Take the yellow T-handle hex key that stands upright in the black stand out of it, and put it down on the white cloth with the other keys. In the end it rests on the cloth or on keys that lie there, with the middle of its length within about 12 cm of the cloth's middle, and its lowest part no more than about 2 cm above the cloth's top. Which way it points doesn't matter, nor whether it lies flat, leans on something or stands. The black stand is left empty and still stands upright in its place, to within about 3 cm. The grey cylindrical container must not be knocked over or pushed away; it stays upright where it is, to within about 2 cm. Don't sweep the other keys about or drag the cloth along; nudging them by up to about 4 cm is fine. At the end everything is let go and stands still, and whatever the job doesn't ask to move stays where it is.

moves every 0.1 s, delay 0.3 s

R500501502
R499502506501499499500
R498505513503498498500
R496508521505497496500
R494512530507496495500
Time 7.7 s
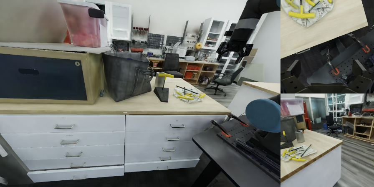C527 R629515393500600502596501473085

R491516538508495493500
R487520545510494492500
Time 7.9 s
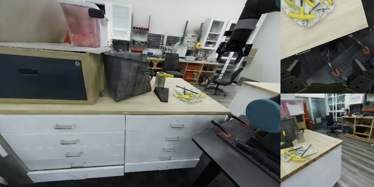C527 R629515394500600504597501474085

R482524551512493491500
R477527556514493491500
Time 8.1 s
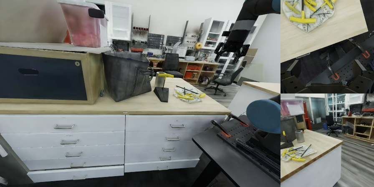C527 R628516398502600507597499476085

R471530558516492490500
R464532559518492490500
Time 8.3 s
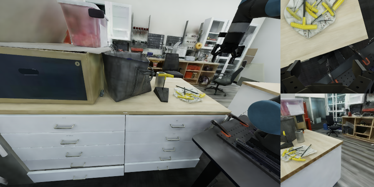C527 R627517403505599511597497478085

R458534558520492491500
R452535555521492491500
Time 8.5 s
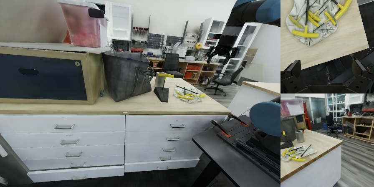C527 R625520410509598517598495480085

R446535550522492492500
R442536544523492493500
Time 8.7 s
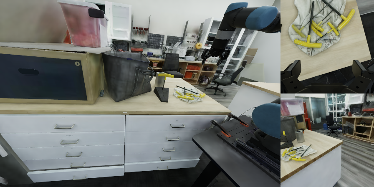C527 R621523417512596524598492483085

R438536536524493494500
R435536528525493496500
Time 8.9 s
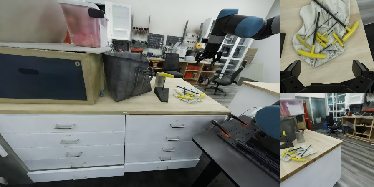C527 R616527425515593533598490486085

R434535519525494497500
R435534510525494499500
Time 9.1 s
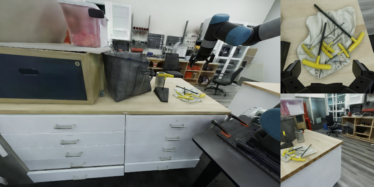C527 R609531431516589543599488488085

R437533501524495500500
R440531493523495501500
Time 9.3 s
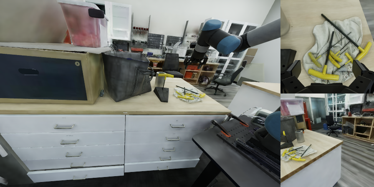C527 R601535435517584552599487490085

R444530485522496502500
R449528479521496503500
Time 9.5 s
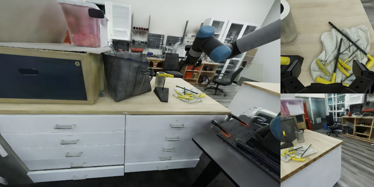C527 R593539437516577561599487491085

R454526474520497504500
R460524470519497505500
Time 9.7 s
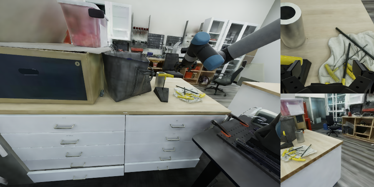C527 R586542437514571569599488492085

R466522468517498505500
R472520468515498505500
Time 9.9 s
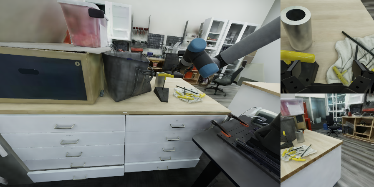C527 R579545435512564576599490492085

R478518470512498505500
R483515473510499504500
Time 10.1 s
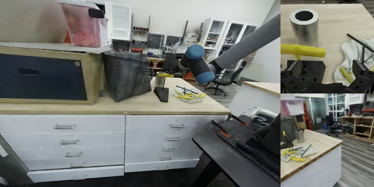C527 R574548432510558581599493493085

R488513477508499504500
R492510483505499503500
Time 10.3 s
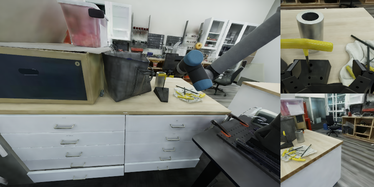C527 R570550429508553585600496493085

R496507488503499501500
R498506492
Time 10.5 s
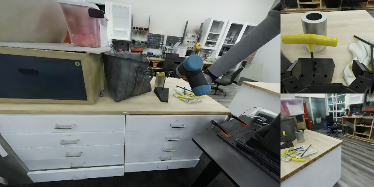C527 R568551426507549587600498494085

R500504495
R501504497
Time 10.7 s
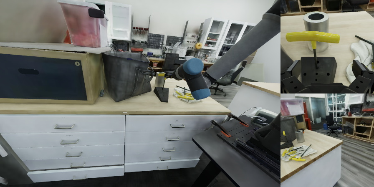C527 R566552424505546589600500494085

R501504497
R501503498
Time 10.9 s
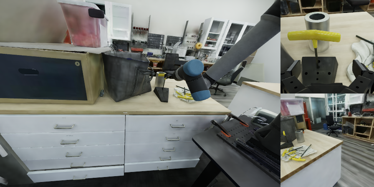C527 R566552423505545589600500494085

R501502499
hold
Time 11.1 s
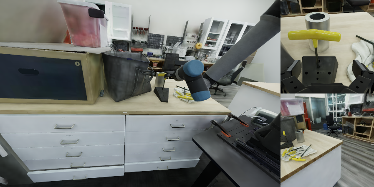C527 R566553423505545589600500494085

hold
hold
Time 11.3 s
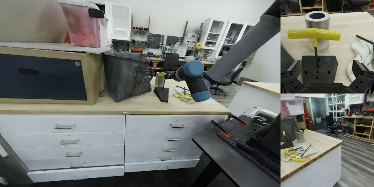C527 R566553422505545589600500495085

hold
R494508517500501501500
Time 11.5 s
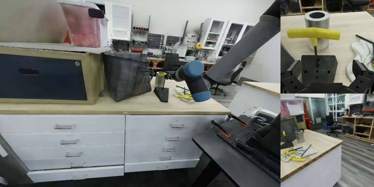C527 R566553422505546589600499495085

R483528554501503501500
R476550590502505502500
R476557600502506502500
R483548582502505502500
R490533555501503501500
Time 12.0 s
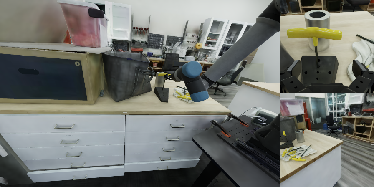C527 R565556426506546589600500494085

R496518531
R498509516
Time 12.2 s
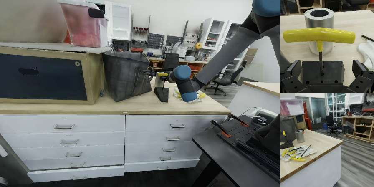C527 R562562438507545589600500492085

R499503509
R500501505
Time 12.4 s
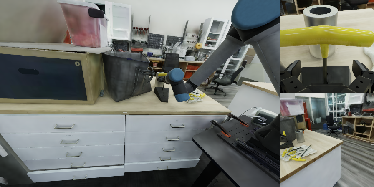C527 R560567446509545589599501490085

R500499503
hold
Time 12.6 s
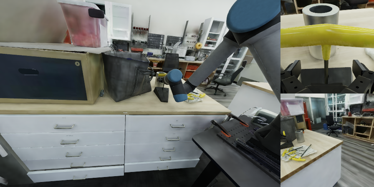C527 R560569448509545589599501490085

hold
hold
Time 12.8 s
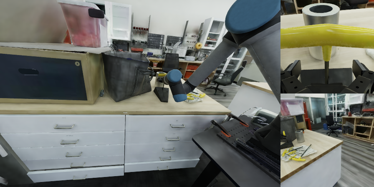C527 R560569449509545589599501490085

hold
R500499499500500500460
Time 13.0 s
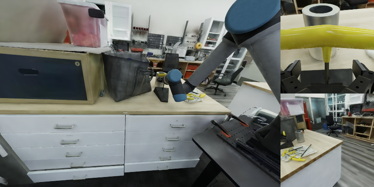C527 R560569449509544589599501490085

R500499499500500500460
R500499499500500500460
hold
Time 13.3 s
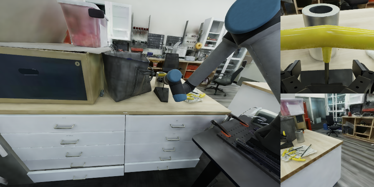C527 R560569449509544589599501490085

R500499499500500500460
R500499499500500500460
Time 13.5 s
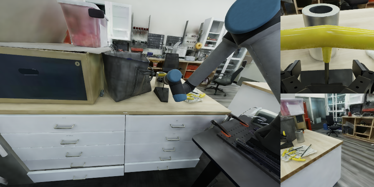C527 R560569449509544589599501490081

R500499500500500500460
R500500500500500500460
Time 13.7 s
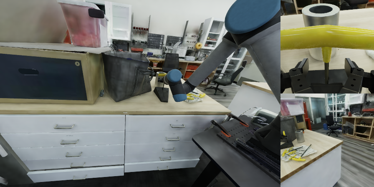C527 R560569449509544589599501490053

R499500500500500500460
R499500500500500500472
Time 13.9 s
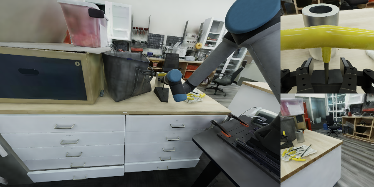C527 R560569449509544589599501489043

R499500500500500500487
R499500500500500500493
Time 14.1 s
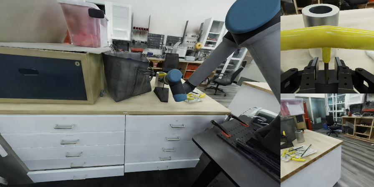C527 R560569449509544589599501489020

R499500500500500500493
R499500500500500500493
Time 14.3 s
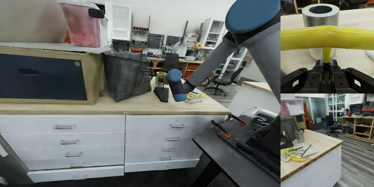C527 R560569449509545589599501489007

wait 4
R501494500
R501487500
R501475500
R501465500
R506462500495501502493
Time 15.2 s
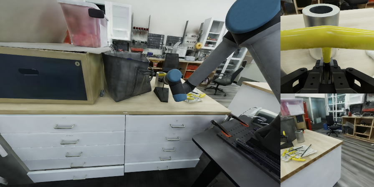C527 R560569449509545589599501489007

R511463501489501503493
R525461503482502504493
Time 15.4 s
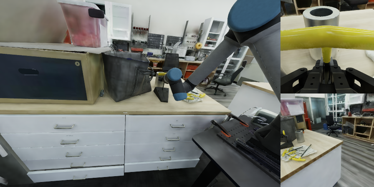C527 R560566449509544589599501489007

R538459505477503505493
R551456508473503506493
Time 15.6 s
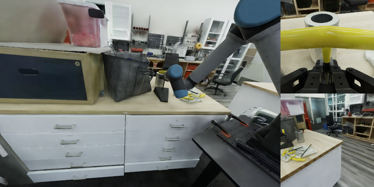C527 R560562449509545589599501489007

R561454509471503506493
R568453510470503506493
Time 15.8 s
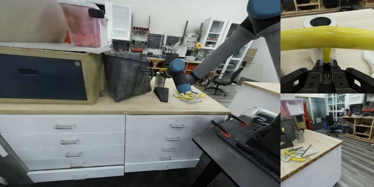C527 R561557449508551586599502489007

R573452510470503507493
R575452511471504507493
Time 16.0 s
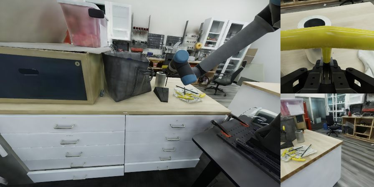C527 R567552451508560580599503488007

R559463508479503505493
R559462508479503505493
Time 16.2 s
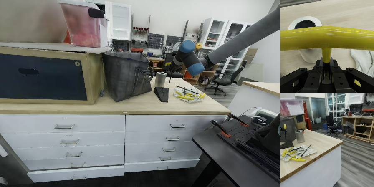C527 R574546452507570571599504486007

R542473506486502504493
R530481504490501503493
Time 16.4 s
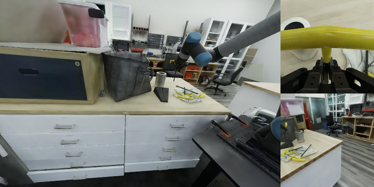C527 R583541453506578562599505484007

R518488503494501502493
R510493502497500501493
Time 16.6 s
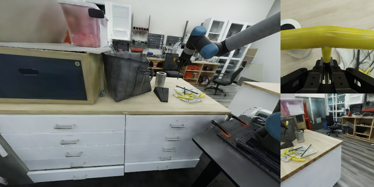C527 R589536454505583555598505482007

R505496501
R503498501
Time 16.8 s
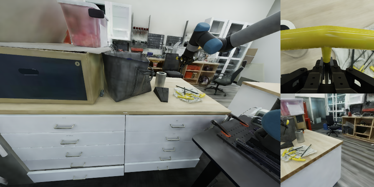C527 R593534455504586551598506482007

R502499501
hold
